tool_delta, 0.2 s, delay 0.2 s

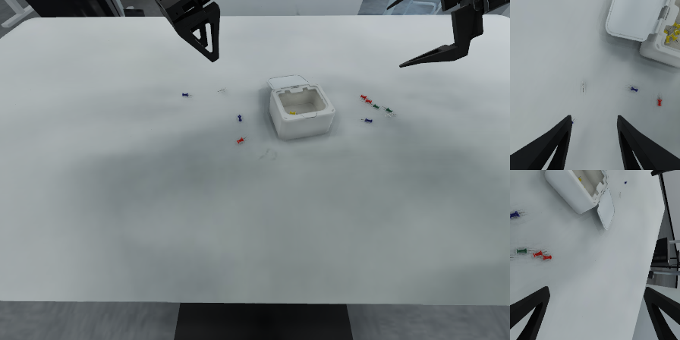R 268 177 394, -78 61 14, -47 -71 53, 100. L -85 176 355, 24 96 13, 50 -1 -87, 48. Base. Camera 288, -1 86 51, 100 1 0

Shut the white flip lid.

R514516535495513479501 L494518448500507500535 B500500500
